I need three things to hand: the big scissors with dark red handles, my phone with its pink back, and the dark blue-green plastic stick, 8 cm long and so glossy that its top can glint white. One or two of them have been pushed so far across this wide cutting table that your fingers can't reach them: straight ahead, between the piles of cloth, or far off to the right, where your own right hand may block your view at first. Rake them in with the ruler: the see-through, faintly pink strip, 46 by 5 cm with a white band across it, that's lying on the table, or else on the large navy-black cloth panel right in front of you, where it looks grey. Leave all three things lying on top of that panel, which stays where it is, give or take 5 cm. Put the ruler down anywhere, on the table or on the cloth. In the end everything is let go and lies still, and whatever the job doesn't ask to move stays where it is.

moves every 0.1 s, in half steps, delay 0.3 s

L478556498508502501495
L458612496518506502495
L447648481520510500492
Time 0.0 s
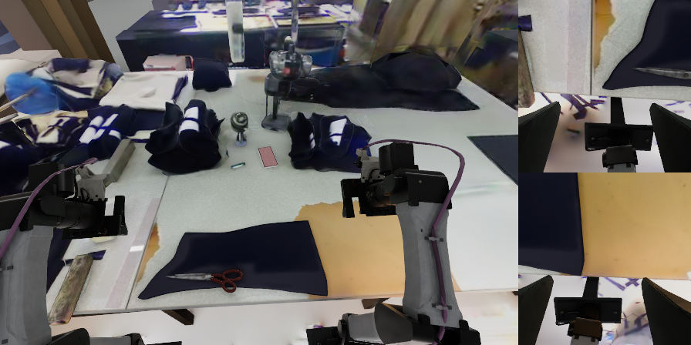C547 R574637337498587549600498507087 L395639323495588546600501508087

L452648476522516498494
L457646482524520498492
L461648486526524498495
L463648489526524498492
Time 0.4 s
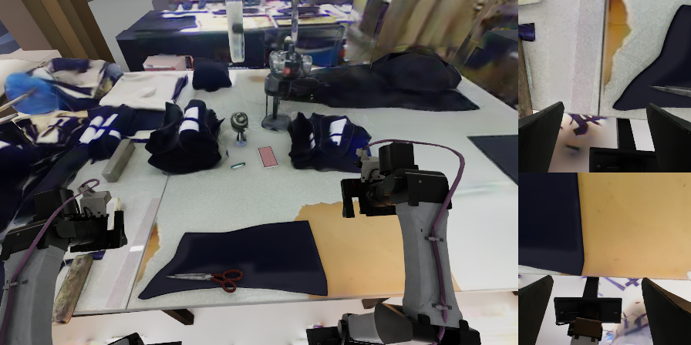C547 R574637337498587549600498507087 L386660323493584554599502510079

L463646491528526499495
L484590495520522498500
L508544497509520493500
L513500509508516497500
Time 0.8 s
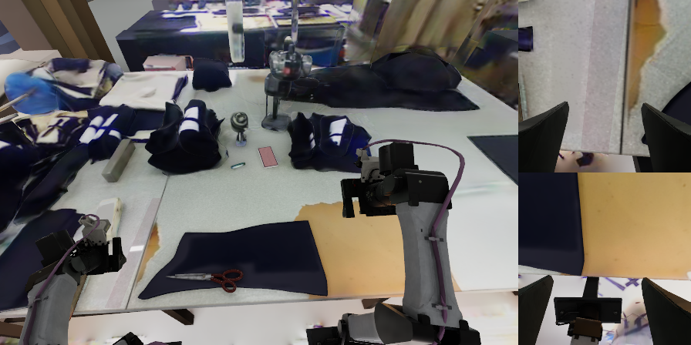C547 R574637337498587549600498507087 L376684321494577564600502507070

L507490513510510499500
L503492508508506501500
L501492508506504501500
L502496504
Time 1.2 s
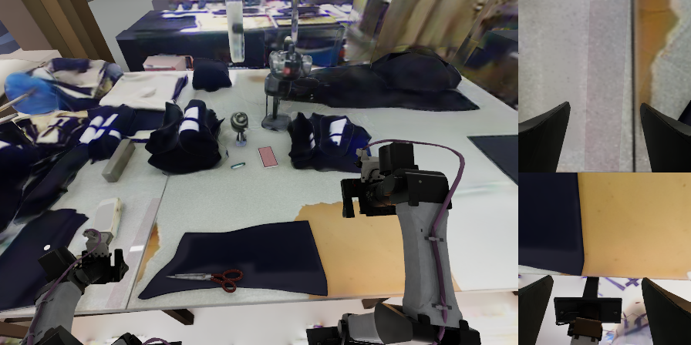C547 R574637337498587549600498507087 L374696319500573569600500500068

L502496502
hold
hold
hold
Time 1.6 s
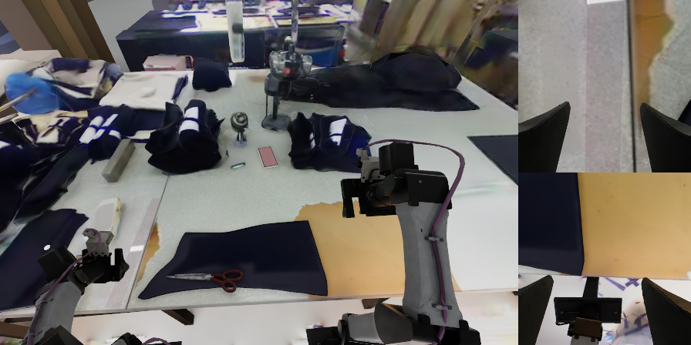C547 R574637337498587549600498507087 L375696320501571570600500498068

hold
L496526500
L494552501500500498500
L498578496496502496500
L503590492493502491500
L507572493495502493500
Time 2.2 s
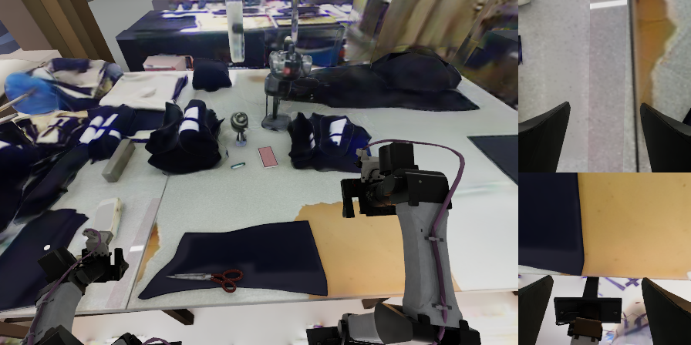C547 R574637337498587549600498507087 L374696321500569572600502498068

L507554495494502495500
L506538497
L504534496
L507526495
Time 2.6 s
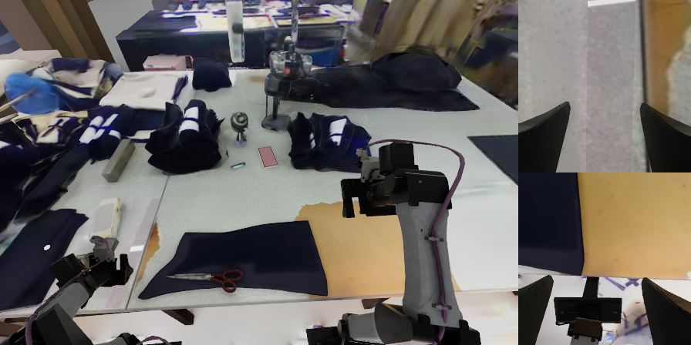C547 R574637337498587549600498507087 L373707321501570572600501498068

L507520495
L507516495
L507516495
L507516495
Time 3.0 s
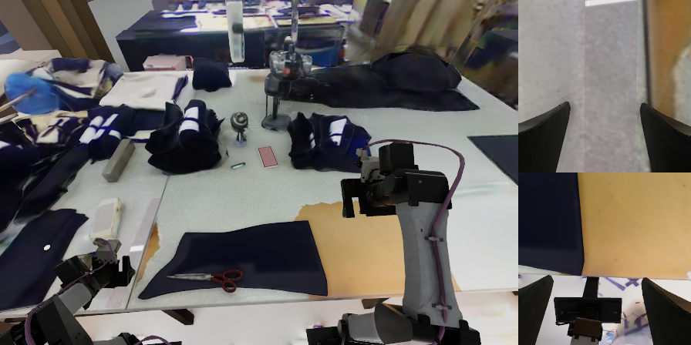C547 R574637337498587549600498507087 L373712321501570572600501497068

L507516493496500496500
L507514493494498495500
L507514493494498495460
L505514492494498497460
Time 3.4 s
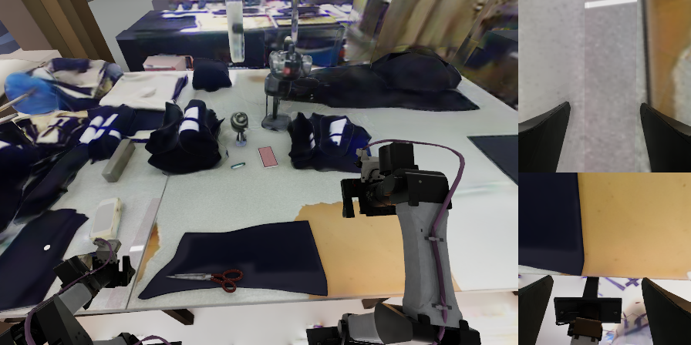C547 R574637337498587549600498507087 L373712322502569572600501497068

L501514490494498499460
L501514490494498499460
L501514490494498499460
L503514490494498499460
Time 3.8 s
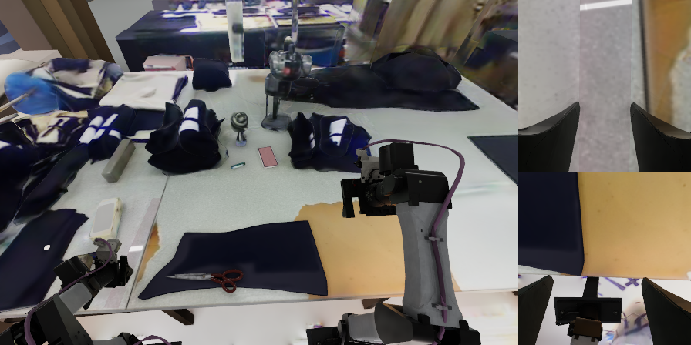C547 R574637337498587549600498507087 L373712322503569573600500496049

L503514490494498499490
L503514490494498499490
L503514490494498499490
L503514490494498499490
L501514490494498499490
L501514490494498499490
L503514490494498499490
L503514490494498499490
L503466490500498500490
L503420490506498501490
L512384501514508501490
L507360529525518508490
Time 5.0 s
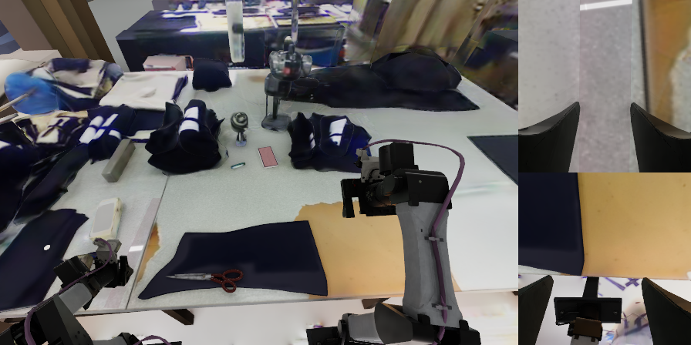C547 R574637337498587549600498507087 L374712322503569573600500496049

R464524517492488519500 L533370557534540507490
R428548536483478537500 L562392568534560503490
R400566545475470554500 L594416571532578499490
R381570545472466562500 L612428576532588497490
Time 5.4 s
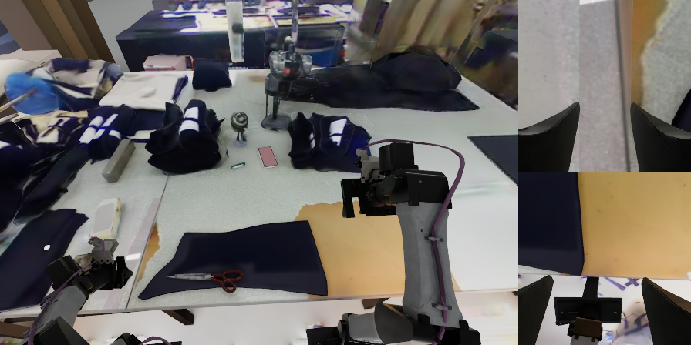C547 R574637337497587549600499507087 L378702318509570571600494493049

R375558533474466568495 L618434577533592495490
R373544527473468572495 L620434575533594493490
R376536521473472574495 L618432575535594493490
R376530517473476574500 L618432577539594491490
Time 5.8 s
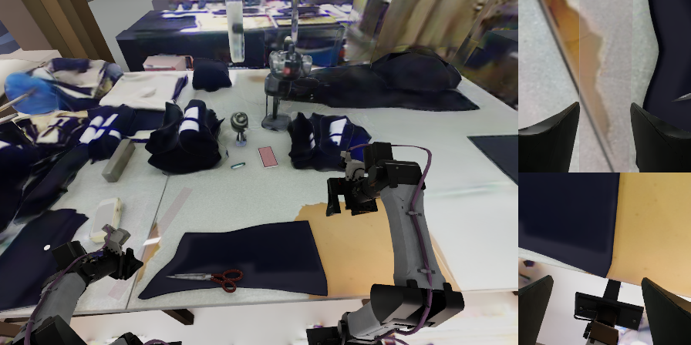C547 R562648344472590535596523518086 L393695326538564567590490458049

R382522511471478574500 L618432577541592490490
R387514508469482576500 L618434577543590488490
R395508509469486578500 L602440568541580488490
R401502509467488577500 L587446560541568488490
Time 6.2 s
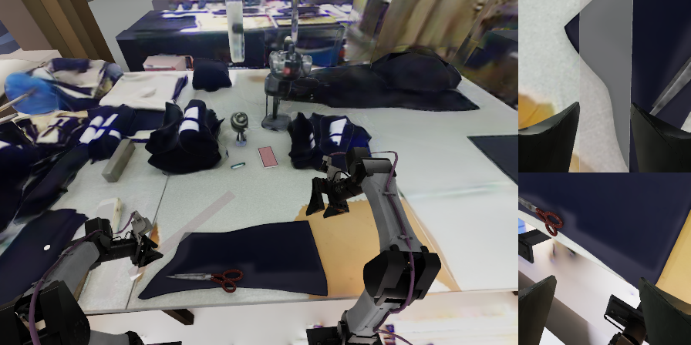C547 R548656348444581518582552523081 L410692333567559546564486425049

R409494510467492577494 L564454548539552489490
R415492512467496577494 L551460539535540491490
R441486509477498556500 L533464531529524493490
R464478503485500537500 L524466526523514494490
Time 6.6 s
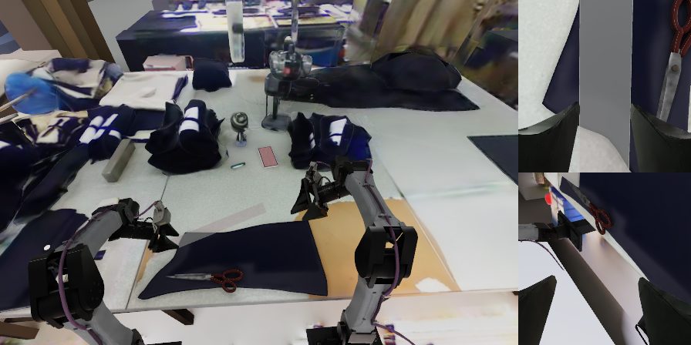C547 R532663350417556499555582515079 L428688341585551513522488403049

R480476500494500522500 L516466522517506493490
R486482501497500516500 L514466517513504493490
R488488499497500512500 L514468517511502493490
R488490499497500510500 L514468517511502493490
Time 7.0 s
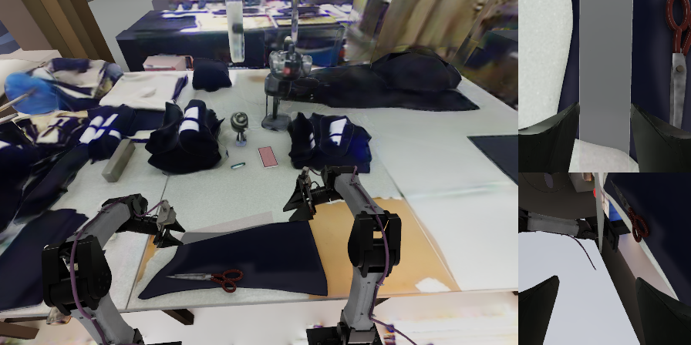C547 R525664352406535493534594506075 L431687343586550506509496400049

R490494497495498506500 L513474513509502493490
R494498497 L509482507505500494490
L506490503
L502496500
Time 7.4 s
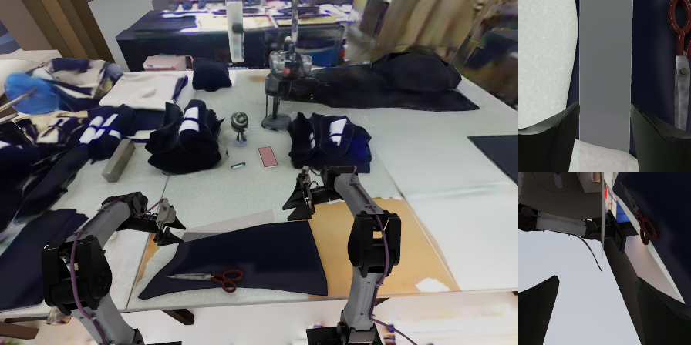C547 R523662352405530493530595506075 L432685345587549507508500400049

L500496500
hold
hold
hold
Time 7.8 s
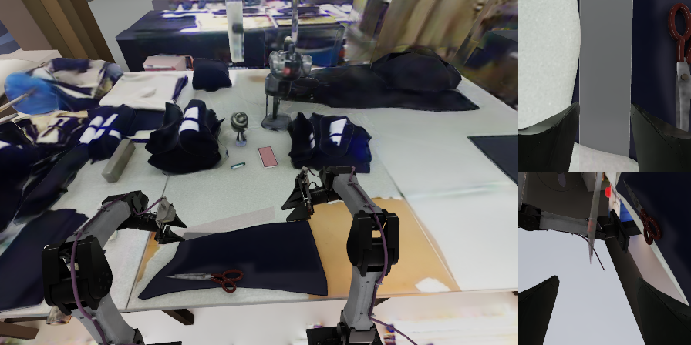C547 R523662352405529492529596504075 L433684345588547507507501400049

R500498504
R500498504
hold
hold
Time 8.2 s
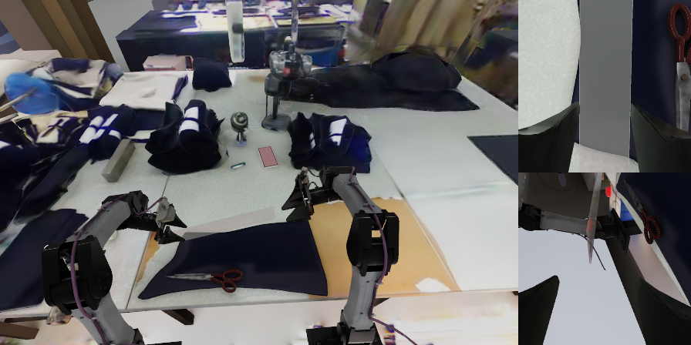C547 R523662352405529492529596504075 L433683345588546507507501400049

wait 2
R484502499500500500492 L512494501
R468504497500500498492 L526490502
R457504490494502497487 L538486501
R456498478484502497491 L543484496
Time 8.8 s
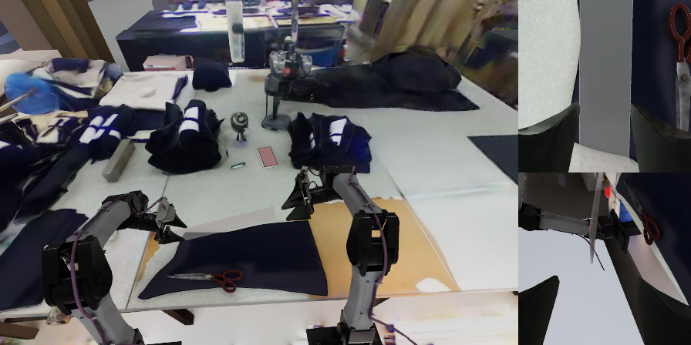C547 R523662352405529493529596505075 L433683345588546507507501400049

R458488476482504494486 L541486492494498499490
R458486478486504495491 L539490486490498497490
R474488480486506495460 L526498484490498497490
R490488479484506495460 L513504485490498497490
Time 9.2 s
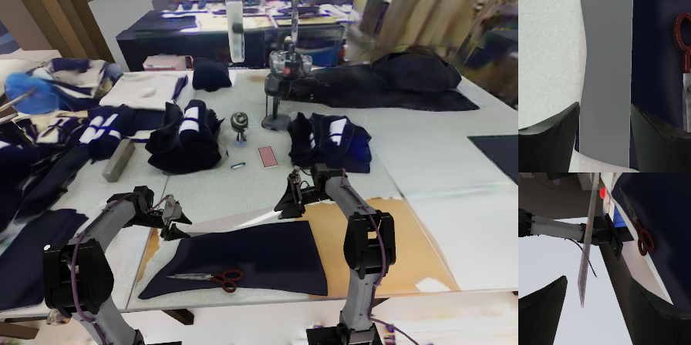C547 R516665354405529492528595511059 L438681347588547508506505400049

R503492484486506497465 L505508486492498497490
R505492486492504497486 L503508488
R505494486494504497500 L503506490
R505494486 L503506488
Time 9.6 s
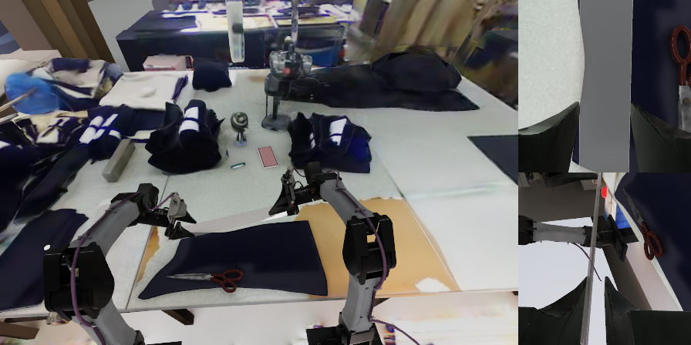C547 R510664353405530491529595508008 L443679347588547507507502400049

R505494488 L503504492
R505494494
R504496498
hold
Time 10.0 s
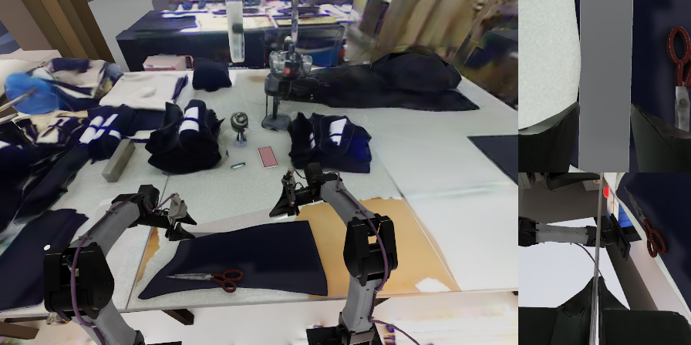C547 R511664352405531492530595505002 L443680346588546506507501400049

hold
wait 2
L498502500498498502531
L498502500498498502531
L498502500500498502526
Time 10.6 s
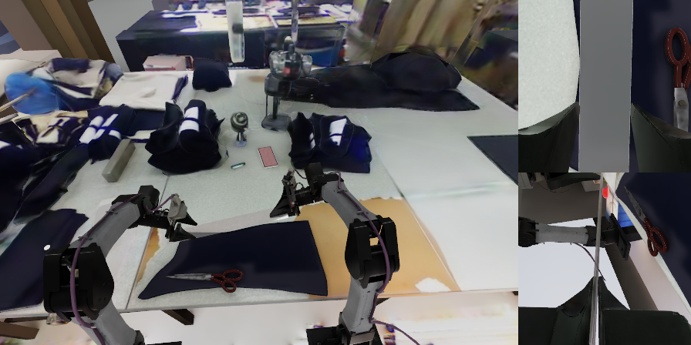C547 R511663351405531492531595505002 L444680346589546506506501400049

R498496500
R498496500
R498496500
R498496500
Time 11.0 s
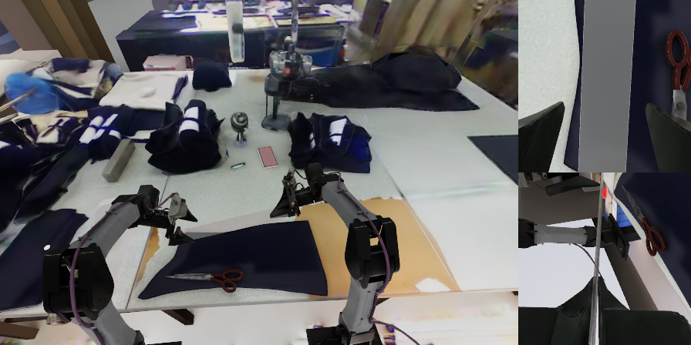C547 R511664351406532492532595504002 L444680346589546507508499400079

R500496500 L484464499
R500496500 L472426495502500502500
R500490504502514502499 L456410500503482508500
R497484508502528502499 L439420507505462514500
R500474502488540499499 L427442485488440519500
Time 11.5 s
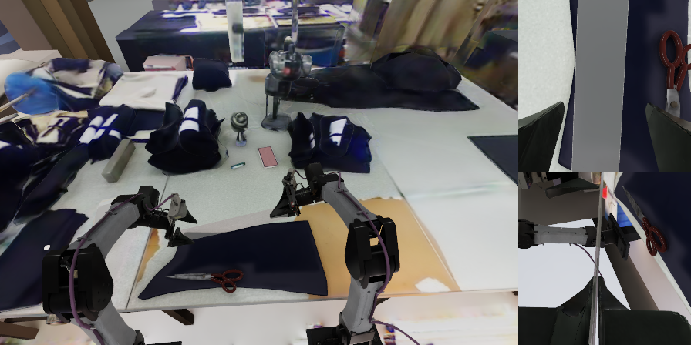C547 R511664351406532492532595504002 L443678343589546504508495400079

R502476502474546498499 L420466469470426519500
R503484514468566497499 L417488458456414518500
R502488526466584497499 L415496460452408518500
R505484535466598499499 L411496462452406518500
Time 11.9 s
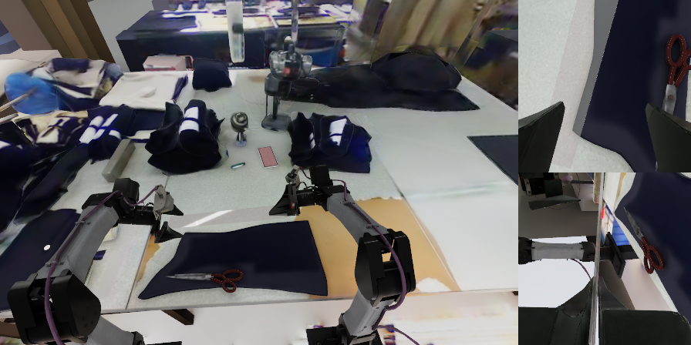C547 R510660352404528507529595513002 L435664343583551524525503403079

R502480542468604501499 L407496463456404518500
R505484557474606502499 L405498465458402520505
R510488571478608500499 L403498463458402520505
R506490593484604499499 L401494461460402520500
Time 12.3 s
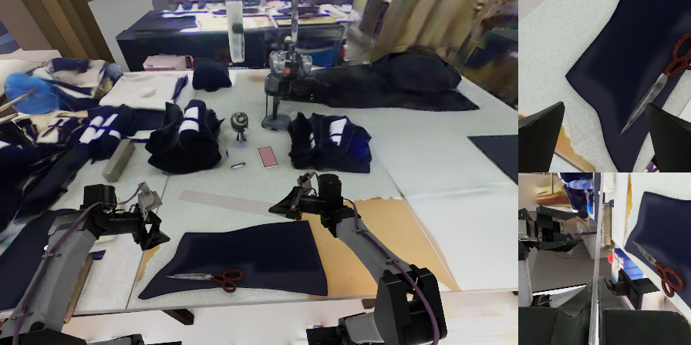C547 R510654351412528538529596498002 L423659336562564545563494423079

R500494606488600497499 L397482467466400525500
R486492631490590495499 L394470468471400528500
R472482652494580495499 L393466466475400530500
R457482667496568496499 L417474480484426523500
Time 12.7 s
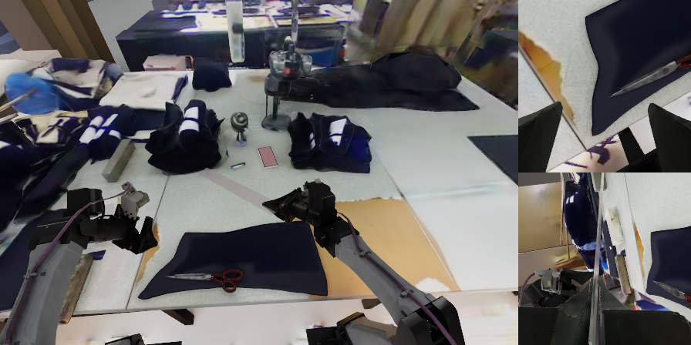C547 R506650354434533567523595477002 L411659328533580551591489459083

R445486668496560496499 L442484493493452515500
R446492648495550493499 L464492501495474510500
R455496624493542493499 L476494502495484506500
R478500584489530493499 L480494504497488506500
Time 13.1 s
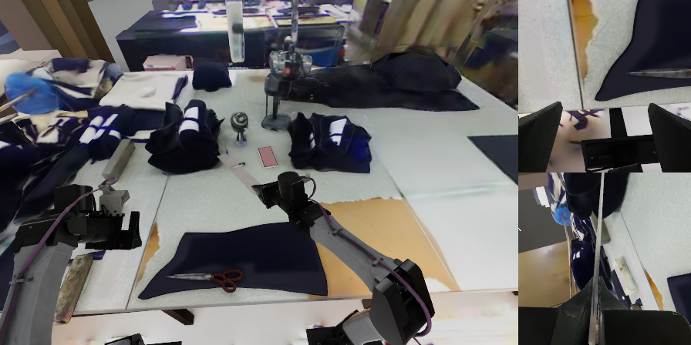C547 R497650373458539582517592464002 L399655323503588548600498498083

R495504554487524493499 L481494506498490504500
R503502532492518495499 L485498507498494504500
R503498528500514496499 L492500503
R504500526504512496499 L496500502
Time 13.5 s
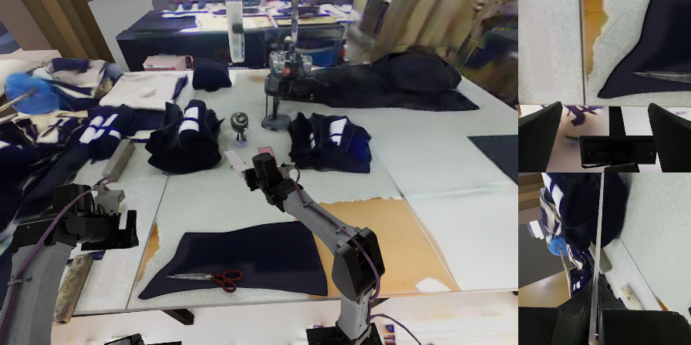C547 R489651388470548583515588455002 L398655322499588547600499504083

R504506524503512494499
R504508524503512494499
R504508524503512494499
R506508519503510494499
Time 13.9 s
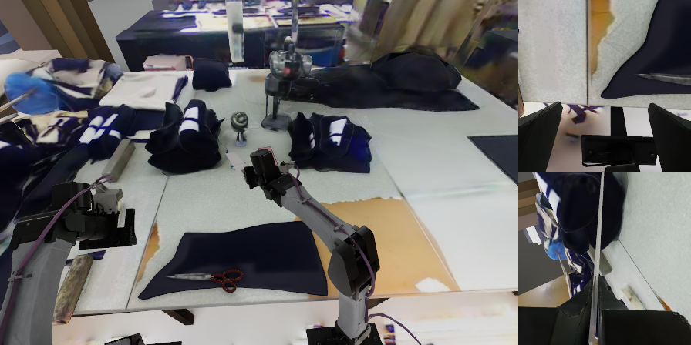C547 R488650389472552581514585450002 L396654323496588547600501507083

R505504511502506496499
R502498504
R500496502
R498498500
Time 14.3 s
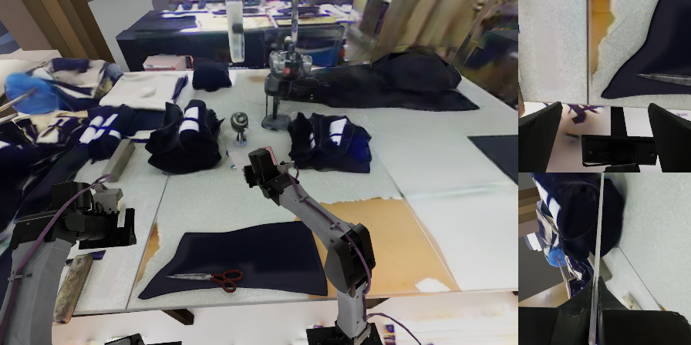C547 R489652392477552582514585450002 L396654323496588546600501507083

hold
hold
hold
hold
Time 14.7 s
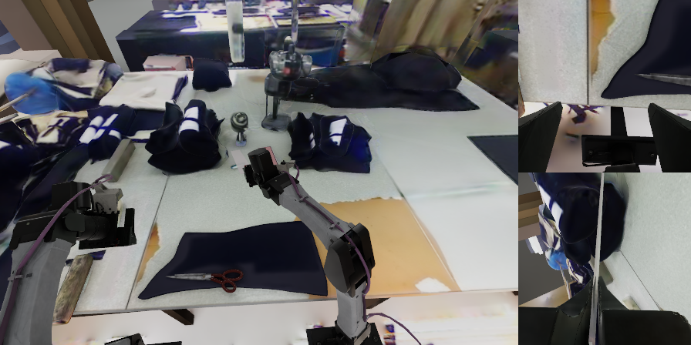C547 R489651392478551583513586450002 L396654323496588546600501507083

R496510502496500500499
R495520506490500497499
R495528510486500497499
R495528512486498499499
R497524512488498499499
R499522510488498501499
R507512495492500501499
